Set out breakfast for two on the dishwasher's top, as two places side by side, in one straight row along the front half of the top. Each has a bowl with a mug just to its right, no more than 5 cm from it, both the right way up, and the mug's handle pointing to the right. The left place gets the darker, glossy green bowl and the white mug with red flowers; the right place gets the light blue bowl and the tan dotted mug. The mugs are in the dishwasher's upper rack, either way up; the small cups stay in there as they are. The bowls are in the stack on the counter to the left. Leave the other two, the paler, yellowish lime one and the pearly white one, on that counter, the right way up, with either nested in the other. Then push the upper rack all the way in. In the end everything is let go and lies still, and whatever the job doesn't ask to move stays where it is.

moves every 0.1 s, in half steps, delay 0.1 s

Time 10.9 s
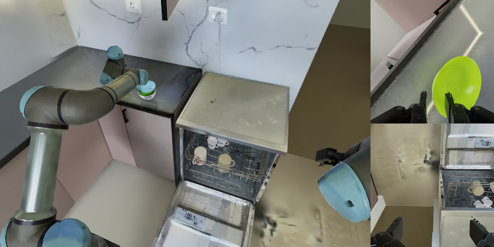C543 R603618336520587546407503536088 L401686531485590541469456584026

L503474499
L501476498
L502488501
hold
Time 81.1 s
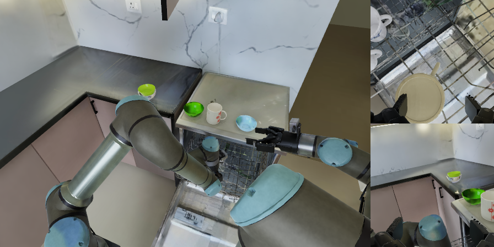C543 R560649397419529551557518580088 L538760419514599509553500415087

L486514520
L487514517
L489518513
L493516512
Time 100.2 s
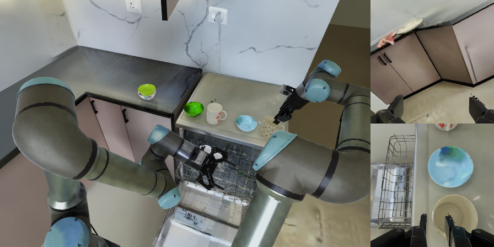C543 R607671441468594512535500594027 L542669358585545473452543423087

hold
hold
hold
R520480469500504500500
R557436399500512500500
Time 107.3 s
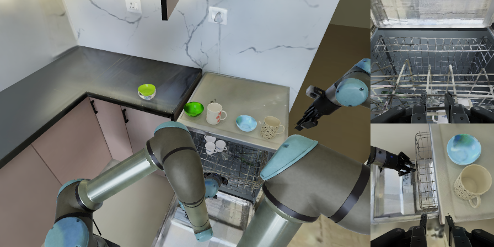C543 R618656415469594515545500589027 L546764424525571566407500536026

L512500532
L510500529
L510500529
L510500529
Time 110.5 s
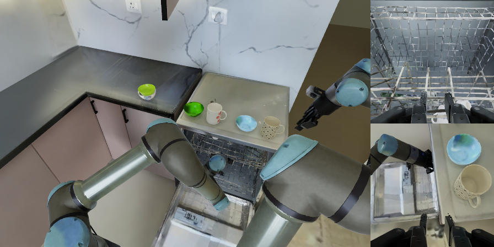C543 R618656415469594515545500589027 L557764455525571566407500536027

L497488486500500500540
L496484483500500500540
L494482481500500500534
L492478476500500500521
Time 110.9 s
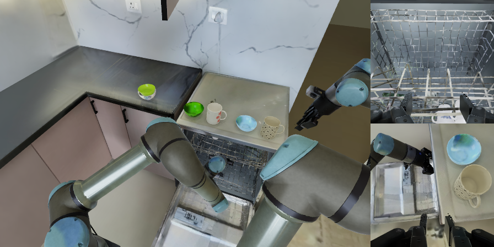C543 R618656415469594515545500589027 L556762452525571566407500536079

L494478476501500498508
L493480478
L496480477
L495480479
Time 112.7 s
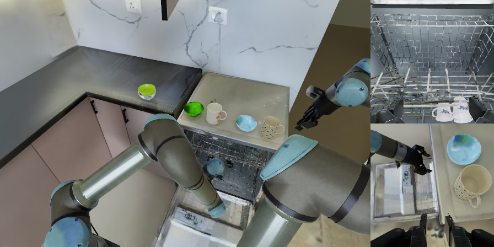C543 R618656415469594515545500589027 L554756446525571566407500536087

hold
hold
hold
hold
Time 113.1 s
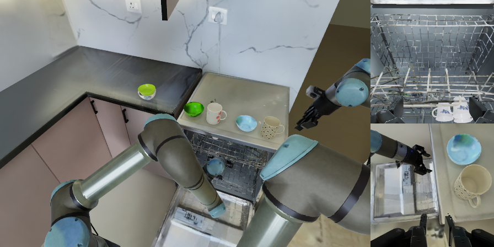C543 R618656415469594515545500589027 L554756446525571566407500536087

hold
hold
hold
hold
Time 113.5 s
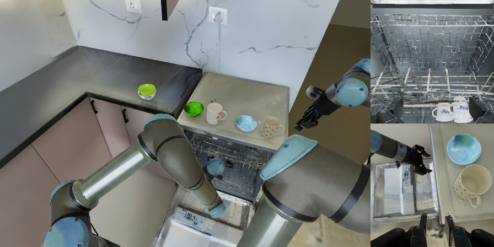C543 R618656415469594515545500589027 L554756445525571566407500536087

hold
hold
hold
hold
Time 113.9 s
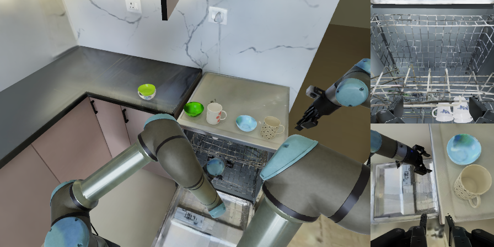C543 R618656415469594515545500589027 L554756445525571566407500536087

done
